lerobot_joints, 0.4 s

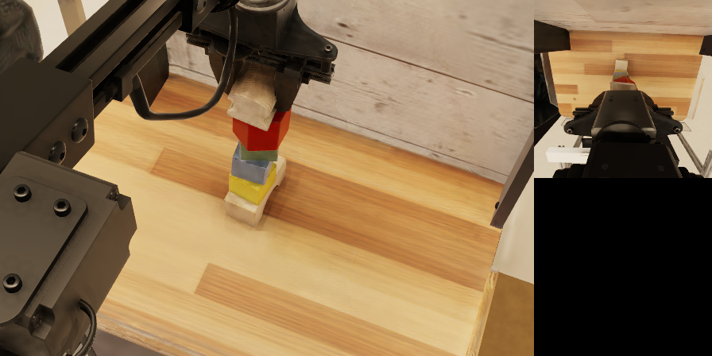R joints -1 5 14 2 70 -3, 313 5 176, 1 0 -100, 2 -100 0, 33. Camera -3 -122 640, 46 18 -87, 36 -93 0
{"j1.pos": -0.9, "j2.pos": 5.0, "j3.pos": 13.6, "j4.pos": 2.0, "j5.pos": 70.1, "j6.pos": -2.7, "grip.pos": 59}

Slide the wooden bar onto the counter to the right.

{"j1.pos": -2.1, "j2.pos": 3.2, "j3.pos": 12.0, "j4.pos": 2.0, "j5.pos": 73.7, "j6.pos": -3.7, "grip.pos": 0}
